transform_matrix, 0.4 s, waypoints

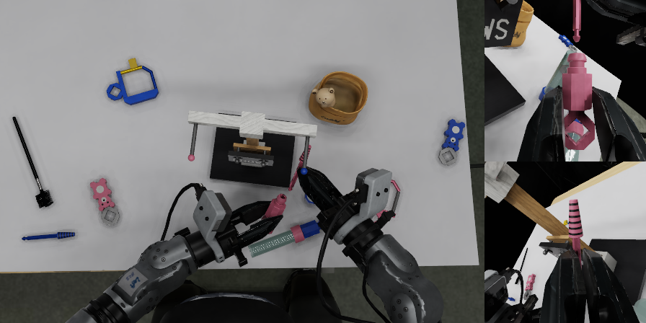R 253 -90 156, 77 60 -21, 34 -68 -65, 5. L 206 -43 93, 44 -89 -12, -76 -44 48, 22. Camera 109 0 1028, 18 0 -98, -1 -100 0
right matrix: 0.535 0.344 0.772 0.253 -0.430 -0.676 0.598 -0.090 0.728 -0.652 -0.214 0.156; gripper: 0.005
left matrix: 0.477 -0.761 0.440 0.206 0.120 -0.440 -0.890 -0.043 0.871 0.477 -0.119 0.093; gripper: 0.022

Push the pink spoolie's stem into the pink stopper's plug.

right matrix: 0.526 0.354 0.773 0.251 -0.430 -0.674 0.601 -0.088 0.734 -0.648 -0.202 0.159; gripper: 0.000
left matrix: 0.478 -0.766 0.431 0.205 0.122 -0.428 -0.896 -0.046 0.870 0.481 -0.111 0.096; gripper: 0.000
